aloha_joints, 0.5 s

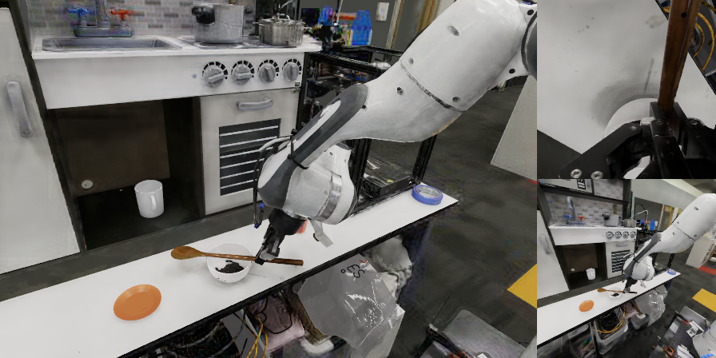R joints 14 14 1 -137 53 165 -81, 544 129 70, 28 27 -92, -70 71 0, 12. Camera 86 524 620, 66 -58 -48, -64 -77 5
[0.237, 0.251, 0.024, -2.393, 0.920, 2.888, -1.411, 0.14]

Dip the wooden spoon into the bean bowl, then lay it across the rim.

[0.217, 0.289, 0.040, -2.354, 0.963, 2.889, -1.469, 0.00]
